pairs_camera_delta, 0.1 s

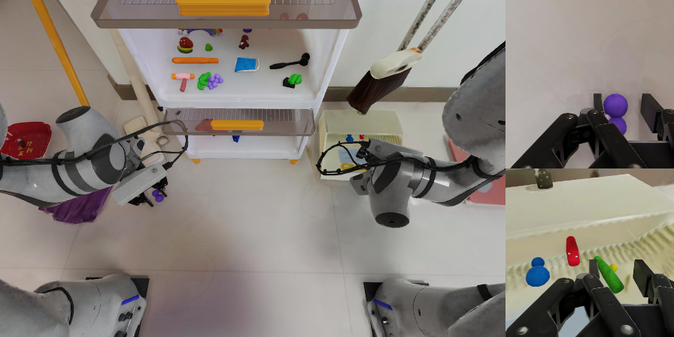R 431 -79 791, 30 -59 75, 94 30 -15, 43. L -307 95 727, 17 60 78, -76 59 -29, 46. Camera 711, -1 -43 -90

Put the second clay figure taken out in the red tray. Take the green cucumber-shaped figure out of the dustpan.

R: position x=-1 y=+0 z=+11 rotation rx=-0.5 ry=-0.1 rz=-0.4 grip=+1 | L: position x=+2 y=-3 z=+6 rotation rx=+0.9 ry=-0.5 rz=+0.1
